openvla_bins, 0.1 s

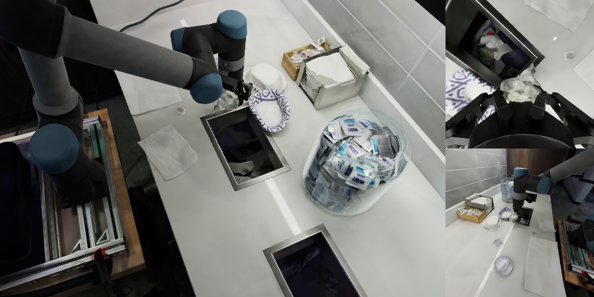R 23 -161 1077, 0 53 85, -90 -38 23, 62. Camera 896, 0 -52 -85

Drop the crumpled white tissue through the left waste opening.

130 135 119 128 116 109 65
